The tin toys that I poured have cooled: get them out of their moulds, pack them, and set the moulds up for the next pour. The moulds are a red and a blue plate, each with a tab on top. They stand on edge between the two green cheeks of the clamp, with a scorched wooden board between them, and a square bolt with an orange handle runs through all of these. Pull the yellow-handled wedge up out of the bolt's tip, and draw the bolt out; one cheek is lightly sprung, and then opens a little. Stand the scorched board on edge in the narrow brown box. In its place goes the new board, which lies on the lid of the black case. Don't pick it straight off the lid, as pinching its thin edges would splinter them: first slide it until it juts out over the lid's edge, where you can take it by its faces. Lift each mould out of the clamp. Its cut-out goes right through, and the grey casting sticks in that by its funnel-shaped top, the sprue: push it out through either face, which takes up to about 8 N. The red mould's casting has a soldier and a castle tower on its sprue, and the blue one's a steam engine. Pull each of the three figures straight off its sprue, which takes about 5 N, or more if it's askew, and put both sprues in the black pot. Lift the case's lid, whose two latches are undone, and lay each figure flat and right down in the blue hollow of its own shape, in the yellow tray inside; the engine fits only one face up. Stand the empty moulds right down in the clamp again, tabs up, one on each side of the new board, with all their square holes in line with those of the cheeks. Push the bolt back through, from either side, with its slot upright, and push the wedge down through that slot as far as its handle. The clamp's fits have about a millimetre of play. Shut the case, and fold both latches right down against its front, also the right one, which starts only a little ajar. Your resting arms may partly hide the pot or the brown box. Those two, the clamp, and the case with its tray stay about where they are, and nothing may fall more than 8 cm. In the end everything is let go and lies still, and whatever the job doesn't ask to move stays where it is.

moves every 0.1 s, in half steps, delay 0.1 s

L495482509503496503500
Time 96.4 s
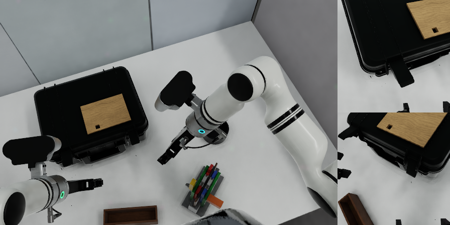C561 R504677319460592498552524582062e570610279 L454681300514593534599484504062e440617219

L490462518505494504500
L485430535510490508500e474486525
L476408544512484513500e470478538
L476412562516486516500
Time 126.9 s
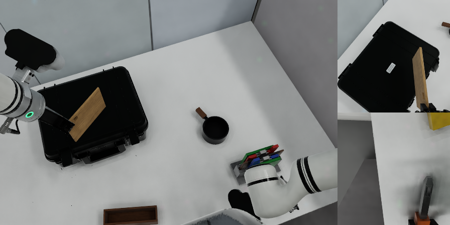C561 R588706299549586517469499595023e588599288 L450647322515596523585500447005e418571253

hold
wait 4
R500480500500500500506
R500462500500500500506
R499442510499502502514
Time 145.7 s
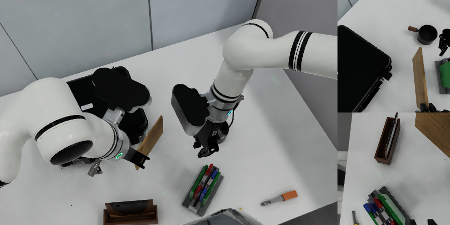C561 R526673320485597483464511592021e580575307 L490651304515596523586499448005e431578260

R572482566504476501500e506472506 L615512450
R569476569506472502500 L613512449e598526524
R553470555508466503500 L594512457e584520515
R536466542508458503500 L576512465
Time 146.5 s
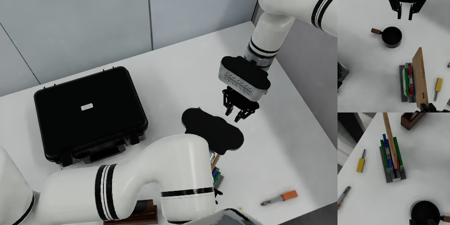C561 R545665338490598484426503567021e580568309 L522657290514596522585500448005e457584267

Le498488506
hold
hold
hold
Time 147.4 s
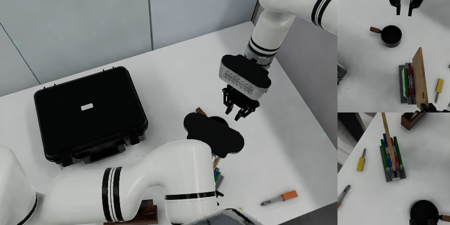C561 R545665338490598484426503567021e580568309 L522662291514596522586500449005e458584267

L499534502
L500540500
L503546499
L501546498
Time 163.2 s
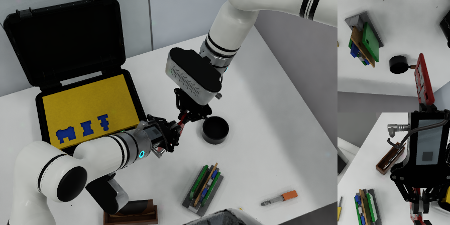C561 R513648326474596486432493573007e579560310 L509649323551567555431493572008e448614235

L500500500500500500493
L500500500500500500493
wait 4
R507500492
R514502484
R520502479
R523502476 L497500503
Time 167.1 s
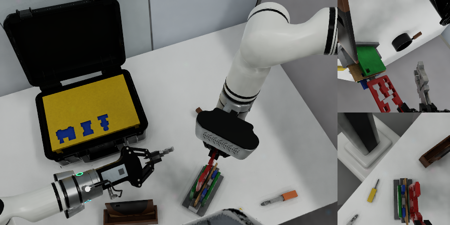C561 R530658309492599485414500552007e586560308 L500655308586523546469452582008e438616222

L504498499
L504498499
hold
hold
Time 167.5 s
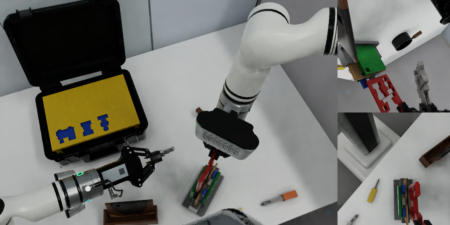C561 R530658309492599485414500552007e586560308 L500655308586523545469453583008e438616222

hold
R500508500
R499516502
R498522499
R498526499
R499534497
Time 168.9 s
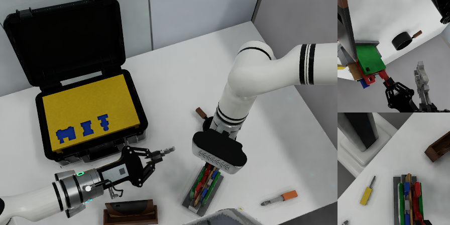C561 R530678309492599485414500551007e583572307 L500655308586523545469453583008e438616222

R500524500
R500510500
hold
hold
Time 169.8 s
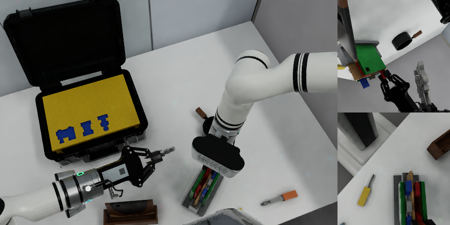C561 R530682309492599485414500552019e582575306 L500655308586523545469453583008e438616222

hold
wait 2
R501478503
R502458507
R498446512499502510500
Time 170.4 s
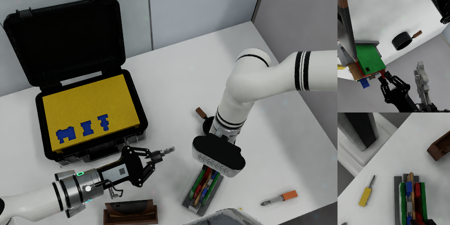C561 R530678309491599485414500551019e585573306 L500655308586523545469453583008e438616222

R493446513498506518500
R488458509494514530500
R476468507492518542500
R475474504488522547500
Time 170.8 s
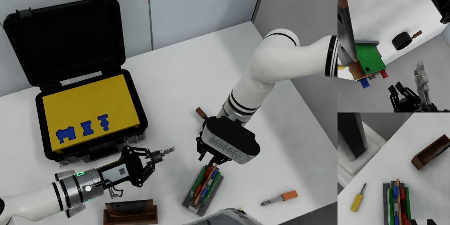C561 R525669311469593483419483556019e594572302 L500655308586523545469453583008e438616222

R476476502487522548500
R476478502485522548500
R473478497483522547505
R468476495481520548505
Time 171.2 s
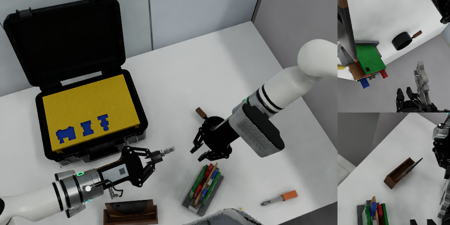C561 R520664312440578482434464566020e605579293 L500655308586523545469453583008e438616222

R468476495478518550500
R465476496478516550500
R463474496478514550500
R468476493482512540500
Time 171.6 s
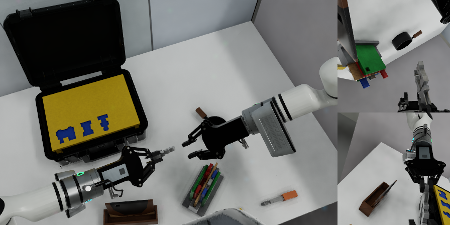C561 R514659313415550483457453577023e603592285 L500655308586523545469453583008e438616222

R472480494487508530500
R484488498495502515500
R492494499496500505500
R496496501
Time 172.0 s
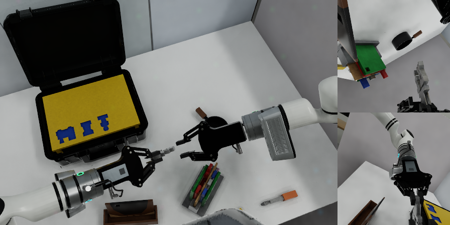C561 R510656312407534484468453582023e596599284 L500655308586523545469453583008e438616222

R498496499
R498496499
hold
hold
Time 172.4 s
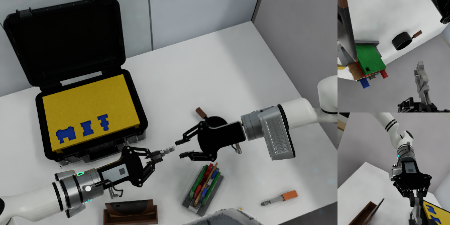C561 R510656312407533484469453582023e596599284 L500655308586523545469453583008e438616222

hold
R485502499
R473506497
R462510493
R460512492
R462510493
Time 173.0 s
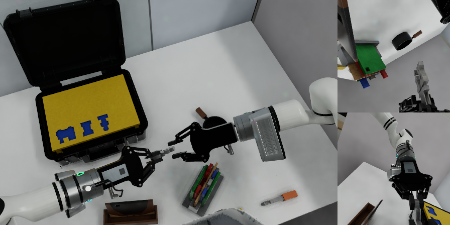C561 R505657312407533484469453583023e594600284 L500655308586523545469453583008e438616222

R467510492
R475510493
R479508495
R488506498
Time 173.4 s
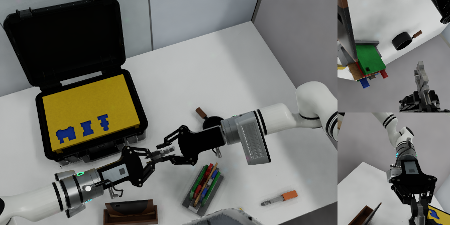C561 R498659311407533484469453583023e591602284 L500655308586523545469453583008e438616222

R496502499
R501502498502500501477
R501502498502500501477
R499502497500500500487
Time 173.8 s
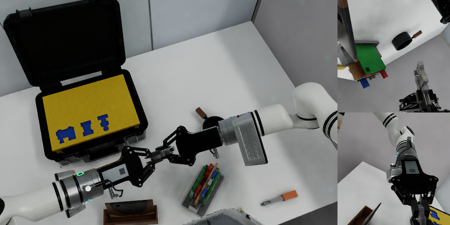C561 R498659310407533484469453582008e590602284 L500654308586523545469453582008e438616222

R498500499500500500493
R500500500500500500493
R500500500500500500493
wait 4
L501502498500500500519
L501502498500500500519
L500500500500500500515
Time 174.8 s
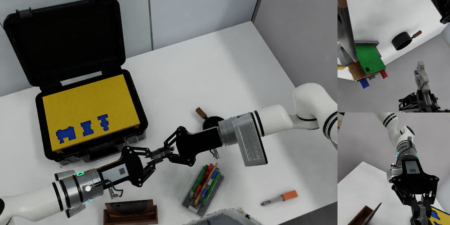C561 R498659310407533484469453582008e590602284 L500655308586523545469453583023e438616222

hold
hold
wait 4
L481494489
L461488480
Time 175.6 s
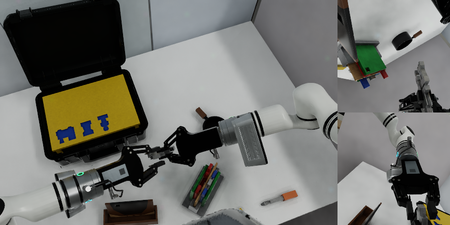C561 R498659310407533484469453582008e590602284 L500654307586523545469452582026e438615221

L449490478504498506500
L452490481511498512500
R496502505484506497492 L471496492525502532500
R495502509470514494493 L488502504538504547500
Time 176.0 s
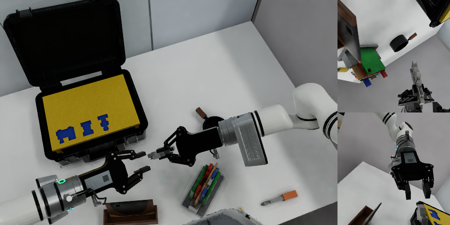C561 R498659310407533484470457585008e590602284 L491652304584528547476442578026e434615215

R492504516452524492493 L499502510545508558500
R493506521434532489493 L498508512547510565500
R493508527428536487493 L499504515546514567500
R491508526427536489493 L500504513544518568500
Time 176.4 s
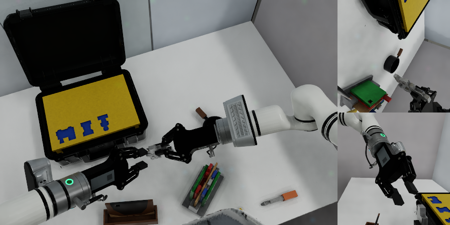C561 R496660314406534488489503599008e590602284 L492653306571546553514417554026e432614210

R493508527427536491492 L499502515541522570500
R491508526424536492492 L499502515537524568500
R490508528424536492492 L499500515535528570500
R491508526426538493492 L502500513530532570500
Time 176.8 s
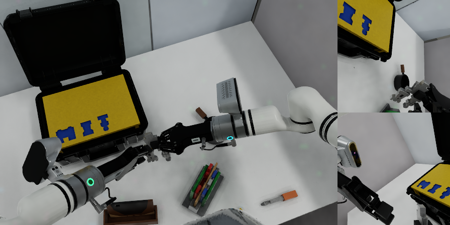C561 R493661319406534494516558580008e590601285 L492654309553563558562426524026e431613213

R493506527425538495492 L504498514525532568500
R493506527425536497492e501486515 L504498514522532565500
R493508527433534498492e498486518 L504498512515526548500
R493504527441530498492 L503498510510518533500
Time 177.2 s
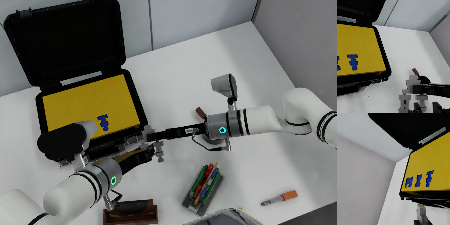C561 R491663323406535500533590530008e590600286 L492654311535573558591458498026e431611223

R496504518458522500492 L499500504505508517500
R497502514475514500492 L502498501501504504500
R500502506487508500493
R501500504 L495500502
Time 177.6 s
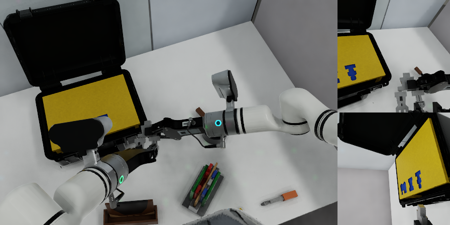C561 R490663326406535503535593505008e590599287 L493654312533575558593464493026e431610228

R503502503 L493502502
R503502503 L495500502
hold
hold
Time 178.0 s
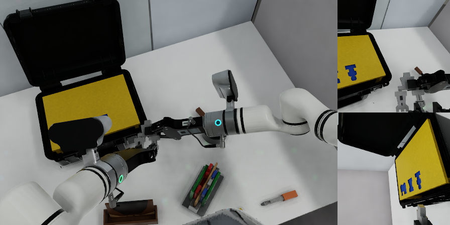C561 R491663326406535503535593504008e590599287 L492654312532575558593465493026e432611227

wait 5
L507514505506494500500
L513526511511490500500
L523532512507494498500
L518530521
L514524520e503498516
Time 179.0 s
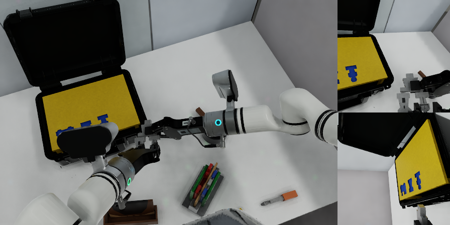C561 R491663326406535503535593504008e590599287 L494659315529572563594465496026e436614225

L512516515e496492518
L507506509
hold
L502498501500500500483
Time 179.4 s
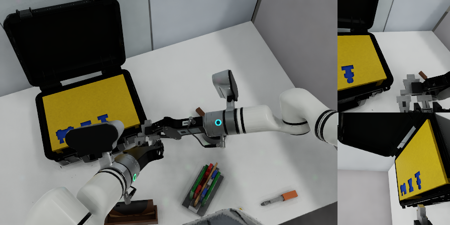C561 R491663326406535503535593504008e590599287 L496662317529572563594465496026e436613227

L503498499500500500483
L503500499501500498489
L503500499501500498490
L503500499500500500490
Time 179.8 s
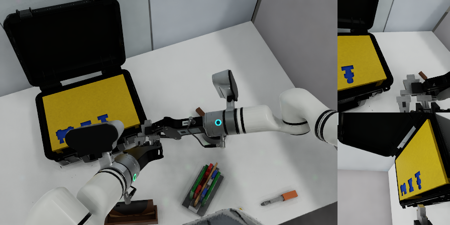C561 R491663326406535503535593504008e590599287 L496662317529572563594465496019e436613227

hold
hold
hold
hold
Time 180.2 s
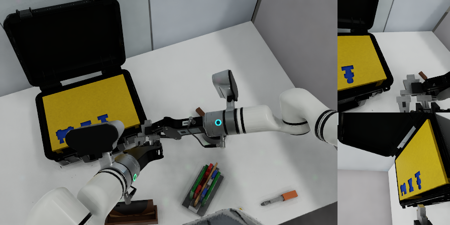C561 R491663326406535503535593504008e590599287 L496662317529572563594465496019e436613228

hold
L502498501494500500490
L503498499489498500490
L501498496490498499490
L501498492492498499490e488486521
L501500485e485488512
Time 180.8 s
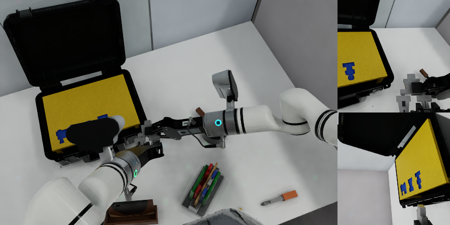C561 R491663326406535503535594504008e590599287 L496661316528576559593464501019e436612230

L500502481
L500502477
L492502476
L492502487
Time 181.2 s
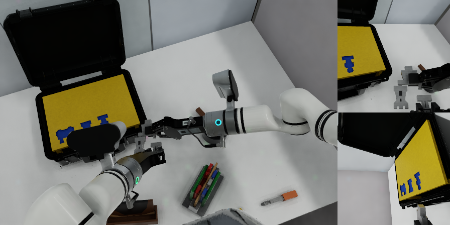C561 R491663326406535504535593504008e590599287 L497661312529576558593464500019e435611230

L492502497
L493500502
L495500502e490494503
L493500502
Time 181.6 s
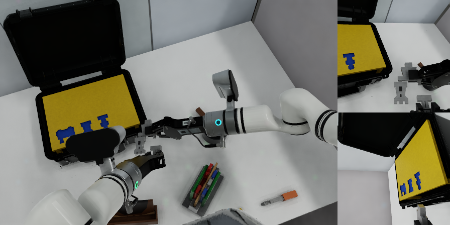C561 R491663326406535504535593504008e590599287 L497662311529576558593464501019e434612229

L494500504
hold
hold
hold
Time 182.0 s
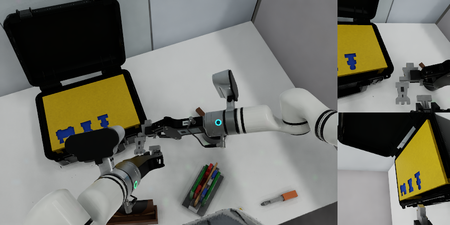C561 R491663326406535503535593504008e590599287 L496662311528576558594465500019e434611229

hold
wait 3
L484490498499498502490
L467480497498494506490
L440464496496488511490
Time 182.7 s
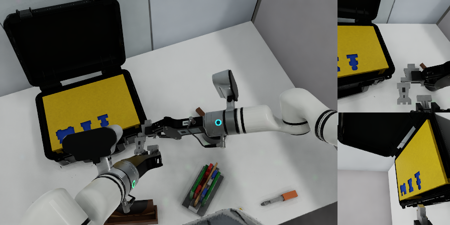C561 R491663326406535503535593504008e590599287 L493660311526577558594467503019e432610231

L424454494495484515490
L418458505495482520490
L424470511493482519490
L437492529495484515490
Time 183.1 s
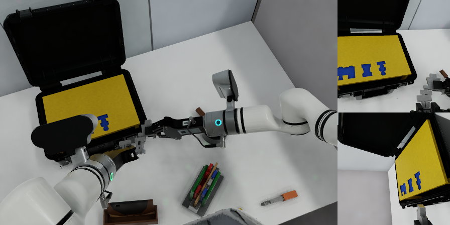C561 R491663326406535503535593504008e590599287 L479653311511581557596477514019e431606235

L444512544497484516490
L454534558497484516490
L466548571497484516490
L472560579495486515490
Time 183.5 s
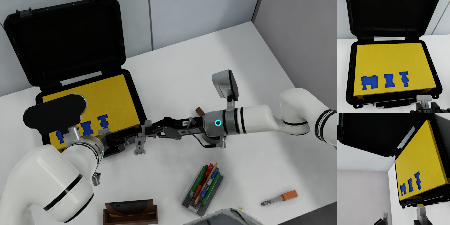C561 R491663326406535503535593504008e590599287 L466658323492584554595490528019e435603244

L479566584495486513490
L483558572498488512490
L489550555499492510490
L496538530501496504490e527484526
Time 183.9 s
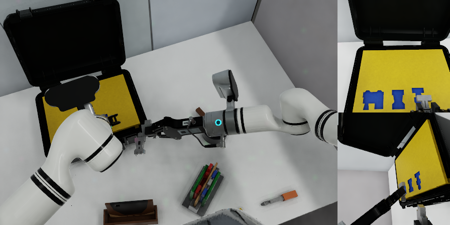C561 R491663326406535503535593504008e590599287 L461671338480584551593500537019e444601252

L502530513e510488514
L499518504
L500506500
L504500499
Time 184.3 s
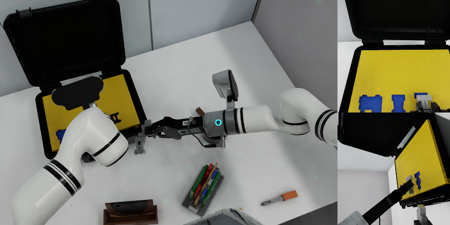C561 R491663326406535503535593504008e590599287 L461675340480584551593500538019e447600255

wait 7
L497508509
L493518521
L493520519
L499518510
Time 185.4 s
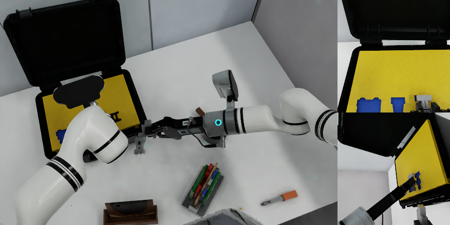C561 R491663326406535503535593504008e590599287 L460677342480584551593500537019e449599256

L501516504e505488510
L499514502e502486511
L495508502
L493508502
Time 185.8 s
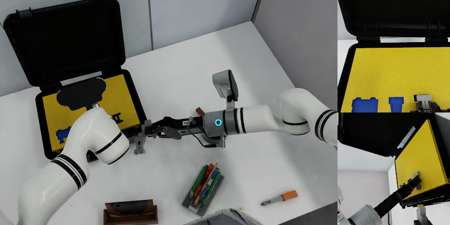C561 R491663326406535503535593504008e590599287 L461681342480584551593499537019e450598257

L496506501
L496504499
L497504497
L497504497
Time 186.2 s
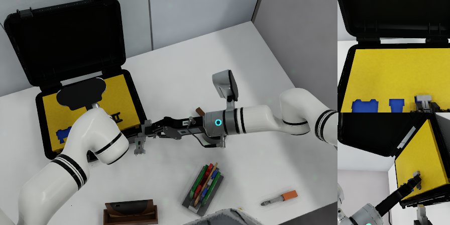C561 R491663326406535503535593504008e590599287 L461681343480583552593499537019e450598257

L497504497
L497504497
L497504497
L497504497
L497498497
L497492497
L497490497497500501490
L496490499
L497496501
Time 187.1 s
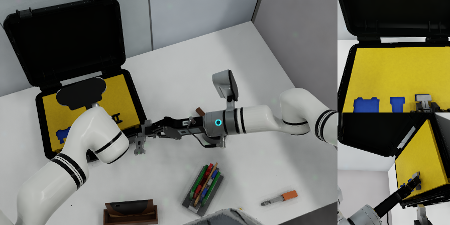C561 R491663326406535503535593504008e590599287 L461680342480584550593500537019e449597258

L497504503e494490506
L497504503e494490506
L496496505
L496496505
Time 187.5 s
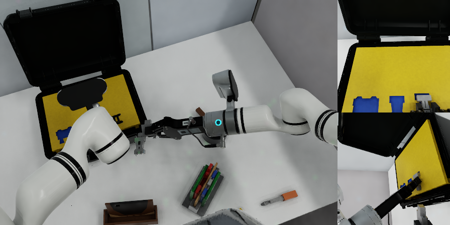C561 R491663326406535503535593504008e590599287 L461680342480584550593500537019e449596258

L497498503
L497498503
L497498503
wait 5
L499502502
L499506502
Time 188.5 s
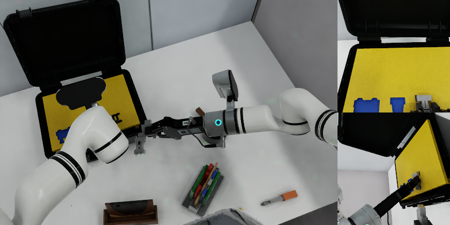C561 R491663326406535503535593504008e590599287 L460680342480584550593500537019e449596259

L502508501
L504504499
L503504497
L503504497
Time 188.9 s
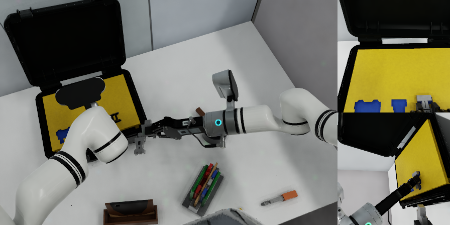C561 R491663326406535503535593504008e590599287 L460681343479584551593501537019e449596259

L503504497
L503504497
L503504497
L503504497
L503504497
L506504496
L506504496
L506504496
L506502494
L506502494
L504502495
L501502498e494490506
L503506499e495488507
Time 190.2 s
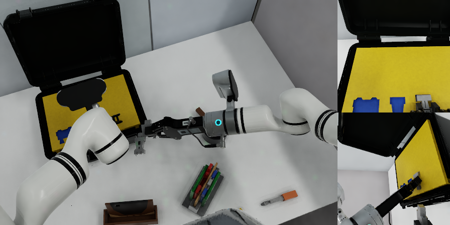C561 R491663326406535503535593504008e590599287 L461681342480584551593500537019e449596259

hold
hold
hold
L501500498
